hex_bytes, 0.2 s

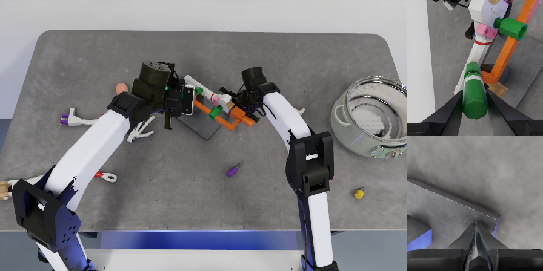R 97 904 525, -44 86 25, 75 51 -43, 0. L -38 704 460, 45 68 58, -9 68 -73, 23. Camera 928, 2 90 43, 100 -2 0

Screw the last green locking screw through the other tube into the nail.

800800800800800800FFF80080080080780C87DFFF
